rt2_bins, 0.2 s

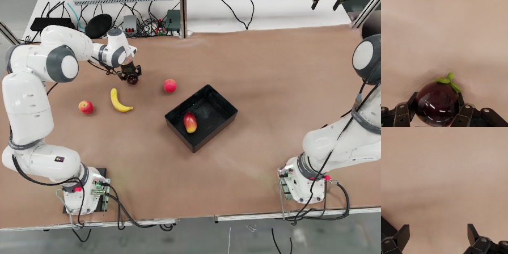R 579 -588 472, -5 2 -100, -6 -100 -2, 84. L 609 344 20, -1 1 -100, 35 -94 -1, 55. Camera -249 9 1076, 44 -1 -90, -4 -100 -1

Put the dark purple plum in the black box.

0 128 128 128 128 128 128 2 125 127 141 128 128 128 211
